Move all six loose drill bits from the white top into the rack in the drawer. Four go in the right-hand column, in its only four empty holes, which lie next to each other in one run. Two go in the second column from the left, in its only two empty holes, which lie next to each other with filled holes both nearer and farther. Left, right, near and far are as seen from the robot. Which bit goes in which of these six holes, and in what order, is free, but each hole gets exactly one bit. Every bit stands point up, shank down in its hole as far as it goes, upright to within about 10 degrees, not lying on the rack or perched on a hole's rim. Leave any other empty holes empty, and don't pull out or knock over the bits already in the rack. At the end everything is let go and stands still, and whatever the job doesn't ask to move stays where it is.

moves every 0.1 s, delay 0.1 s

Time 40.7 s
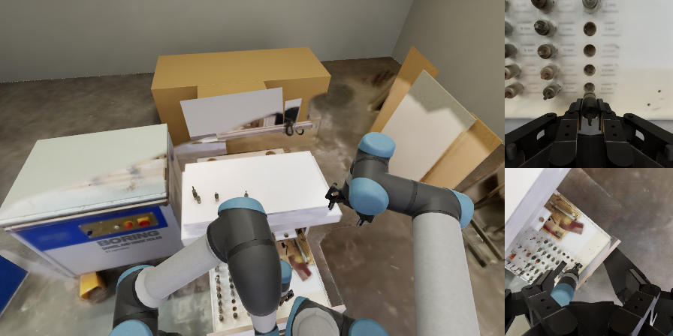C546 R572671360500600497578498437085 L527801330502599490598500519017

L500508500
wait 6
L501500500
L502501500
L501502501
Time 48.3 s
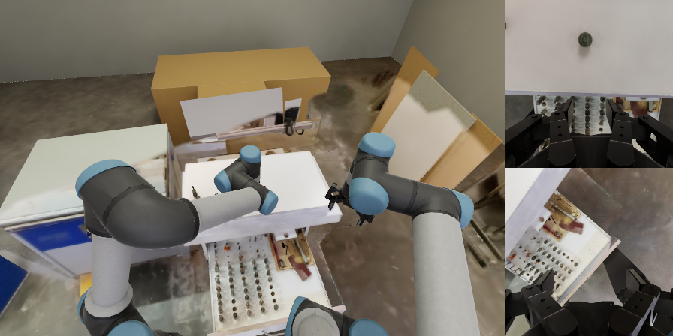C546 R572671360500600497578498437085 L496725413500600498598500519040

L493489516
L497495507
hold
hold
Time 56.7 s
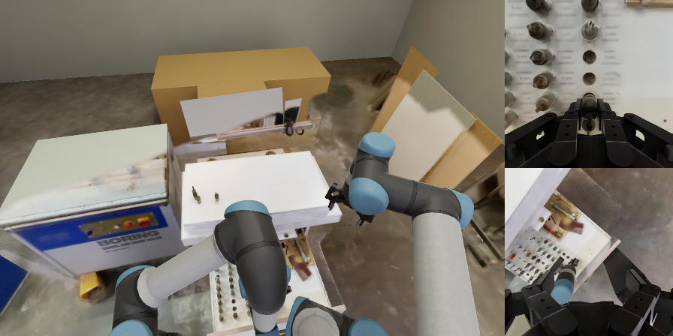C546 R572671360500600497578498437085 L526805339500600500598500519017

L498505499
L498505499
L498504499
L499505499
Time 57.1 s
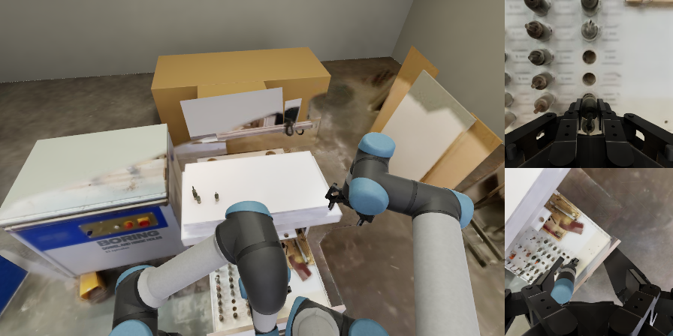C546 R572671360500600497578498437085 L526806339500600500598500519017

L499505500
L499505500
L498505499
L500500500
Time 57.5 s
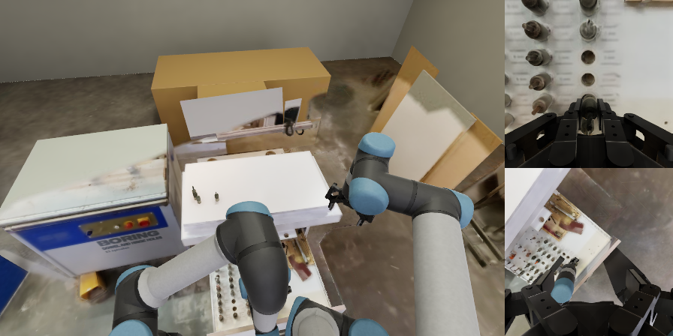C546 R572671360500600497578498437085 L526807339500600500598500519017

hold
hold
L499503499
L499502499
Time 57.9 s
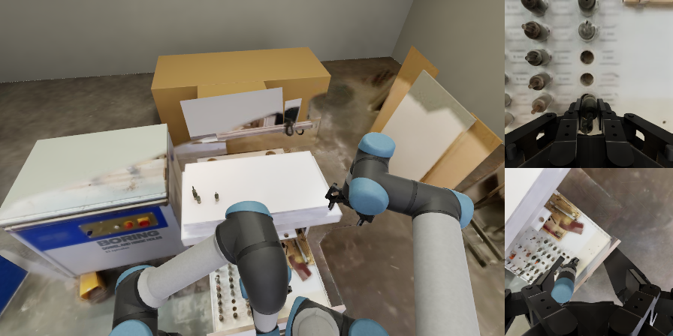C546 R572671360500600497578498437085 L526806339500600500598500519017

L499502500
L499499500
L499497500
L497495499
L496495498
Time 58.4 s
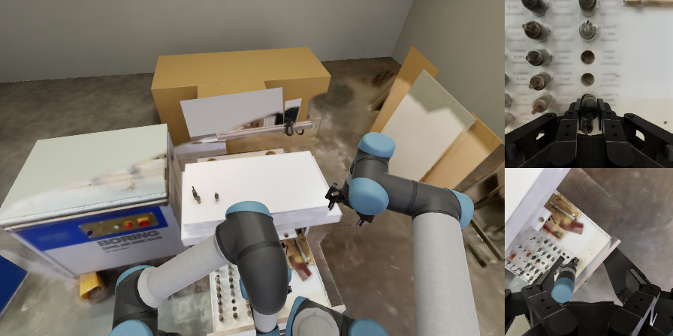C546 R572671360500600497578498437085 L526806339500600500598500519017

L496496498
L499497499
L500497500
L501497500
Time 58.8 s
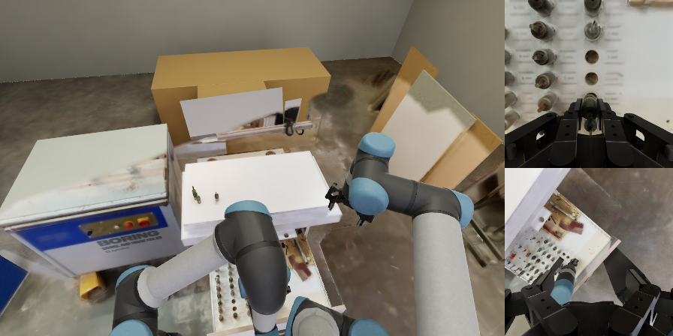C546 R572671360500600497578498437085 L525805338499600500598501519017

L501497500
L500498500
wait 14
L501500500
L501501500
L500502500
L500503500
L500504500
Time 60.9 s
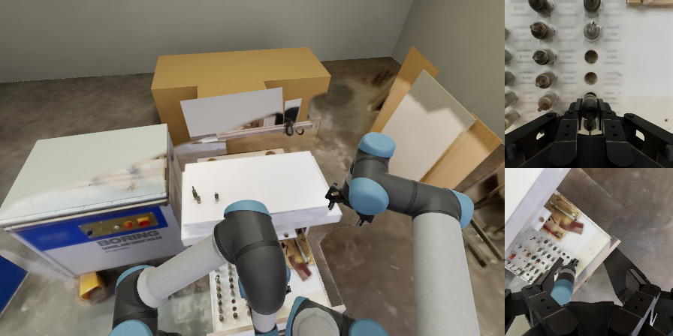C546 R572671360500600497578498437085 L525805338500600500598500519017

L500505500
L500504500
L500504500
L500504500
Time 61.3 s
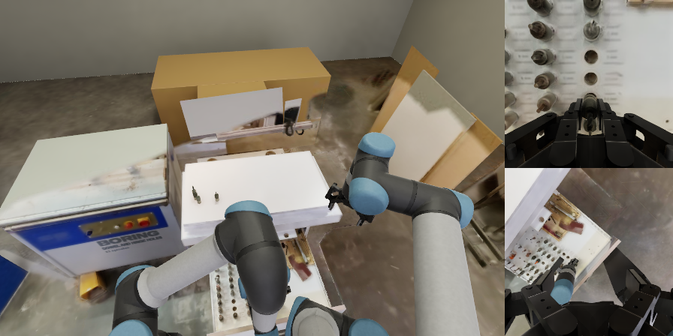C546 R572671360500600497578498437085 L525806338500600500598500519017

L500505500
L500505500
L500504500
L500504500
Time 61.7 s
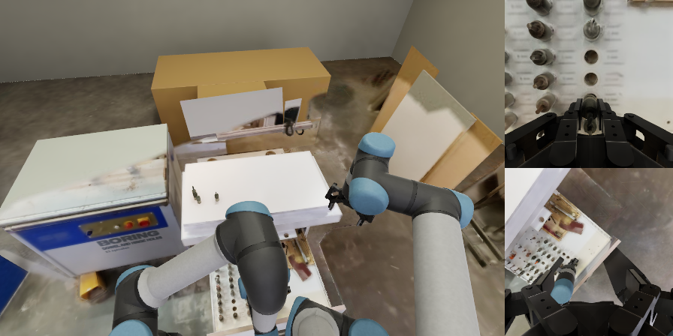C546 R572671360500600497578498437085 L525806338500600500598500519017

L500505500
L500505500
L500500500
L500500500
hold
